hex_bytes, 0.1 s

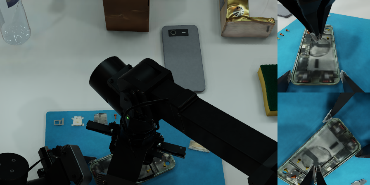R 8 822 303, -6 100 -8, -95 -3 30, 4. L -55 848 271, 83 41 38, 42 0 -91, 73. Camera 860, 2 88 47, 100 -2 0

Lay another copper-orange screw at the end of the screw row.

800800800800800800FFF80080080080080080049B
